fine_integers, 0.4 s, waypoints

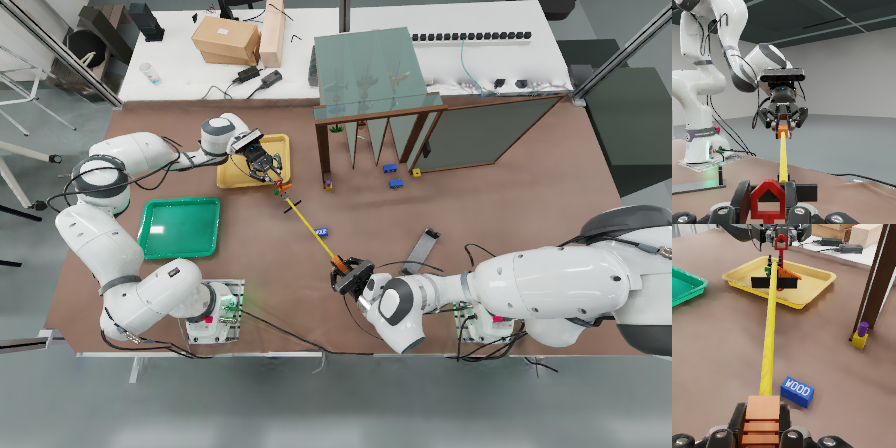R 118 35 203, 67 52 -53, 62 -79 1, 22. L 415 253 222, -79 -62 2, -62 78 -2, 25. Camera -33 28 1051, 32 1 -95, -1 -100 -2
11787,3524,20269,-23712,-8267,-13168,2246,41520,25299,22162,5032,-14911,5398,2499

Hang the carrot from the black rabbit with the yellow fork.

11787,3524,20269,-23712,-8267,-13168,0,39222,24474,23464,5225,-14928,5362,7
